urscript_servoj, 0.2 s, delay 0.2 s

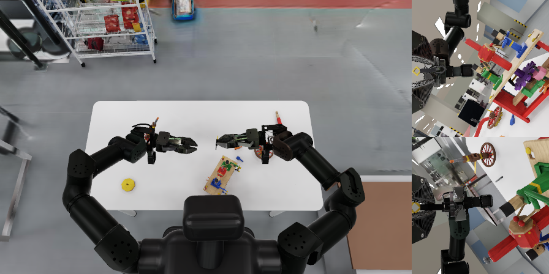R joints -59 -54 69 -91 98 -25 -54, 442 -39 263, -6 99 -14, -82 4 58, 8. L joints -85 50 -120 -82 -82 8 66, 432 65 230, -13 -99 -8, 85 -7 -52, 22. Camera 29 1 1346, 37 1 -93, 1 -100 -1
servoj([-1.0218, -0.9389, 1.2039, -1.5852, 1.7061, -0.4359, -0.9455]) # right
rq_move(233) # right
servoj([-1.4809, 0.8699, -2.0957, -1.4231, -1.4264, 0.1368, 1.1566]) # left
rq_move(196) # left

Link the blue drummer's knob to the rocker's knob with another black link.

servoj([-1.0087, -1.1465, 1.1721, -1.7744, 1.6832, -0.4139, -0.9046]) # right
rq_move(255) # right
servoj([-1.4707, 0.8336, -2.0926, -1.3668, -1.5308, 0.2543, 1.2285]) # left
rq_move(195) # left
